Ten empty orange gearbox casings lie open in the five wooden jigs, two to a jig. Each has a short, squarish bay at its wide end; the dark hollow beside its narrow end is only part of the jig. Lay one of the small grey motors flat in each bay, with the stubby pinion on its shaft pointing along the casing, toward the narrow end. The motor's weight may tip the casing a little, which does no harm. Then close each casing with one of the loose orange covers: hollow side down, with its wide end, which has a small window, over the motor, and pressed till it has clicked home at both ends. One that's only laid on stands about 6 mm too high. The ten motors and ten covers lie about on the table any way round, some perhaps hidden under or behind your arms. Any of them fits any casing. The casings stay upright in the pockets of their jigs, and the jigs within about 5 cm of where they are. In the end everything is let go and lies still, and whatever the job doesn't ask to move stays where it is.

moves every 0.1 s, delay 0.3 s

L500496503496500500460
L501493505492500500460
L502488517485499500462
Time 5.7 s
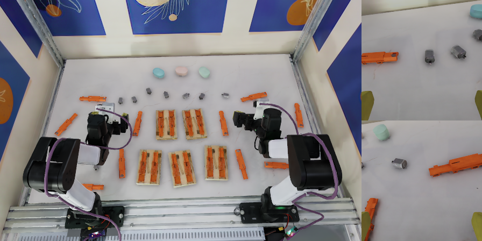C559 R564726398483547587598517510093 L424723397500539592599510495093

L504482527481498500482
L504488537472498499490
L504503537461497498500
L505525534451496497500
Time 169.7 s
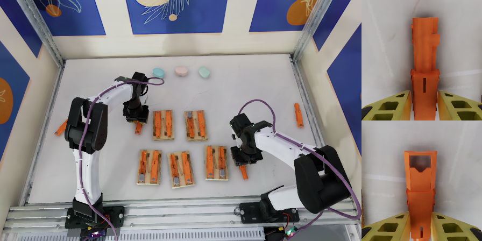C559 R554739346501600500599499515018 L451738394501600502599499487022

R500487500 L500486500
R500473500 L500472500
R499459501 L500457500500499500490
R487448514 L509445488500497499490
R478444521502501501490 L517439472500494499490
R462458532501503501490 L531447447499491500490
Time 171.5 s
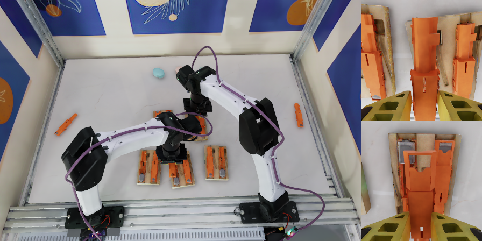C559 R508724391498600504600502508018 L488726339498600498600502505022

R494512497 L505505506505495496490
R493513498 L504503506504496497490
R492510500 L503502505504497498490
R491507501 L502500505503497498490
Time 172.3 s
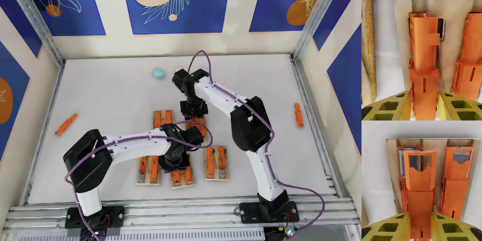C559 R508730391500600501600500507018 L489732338502600500599498513022

R494503499 L500497503502498500490
R497502500 L500497503502498500490
L500497503
L500497503
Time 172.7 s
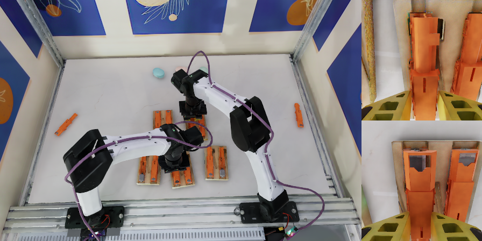C559 R506730391499600502600501507018 L489732338502600500599498513022

L500497502
L501497501
L501497501
L501497501
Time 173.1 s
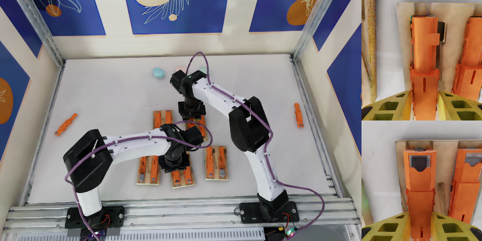C559 R505731391499600502600501507018 L489732339501600501599499514022

L501497501
L501497501
L501497501
L501497501
L501497500
R499500500 L501497500501501499490
R498501500 L500496500501502499490
R499504500 L500499499
R499507499499500499490 L499501499500502500490
R499508499 L498505498499502502490
R500510498498500498490 L497509498498502503490
R500510498 L497512497498502504490
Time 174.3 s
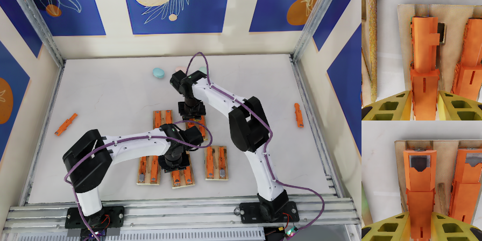C559 R505731391499600502600501507018 L489731339501600502599499515022

R500510498498500498490 L496515497497502505490
R501510498 L496516497497502505490
R501512498498500497490 L496516497497502505490
R502515497497500497490 L496513497498502504490
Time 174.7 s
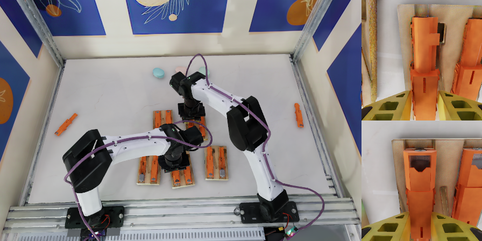C559 R505733390500600500600500507018 L489732339501600502599499515022

R502518497497500496490 L497512497498502504490
R502518497497500496490 L497511497498502504490
R502517497497500496490 L497511497498502504490
R502513497497500497490 L497510498498502503490
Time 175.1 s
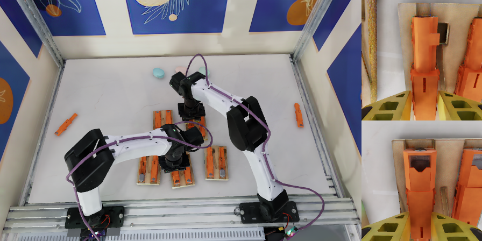C559 R505733390500600500600500507018 L489733339500600501599500515022

R502511497498500498490 L497508498498502502490
R502511497498500497490 L497507498
R502511497498500497490 L497506498
R502511497498500497490 L498503497
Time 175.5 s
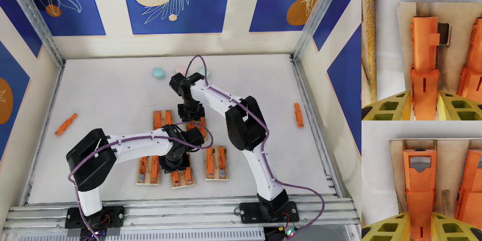C559 R505735390500600499600500507018 L489734339498600500599502514022

R502511497498500498490 L498503497
R502511497498500498490 L498503498
R502511497498500498490 L498503498
R502510497498500498490 L498503497
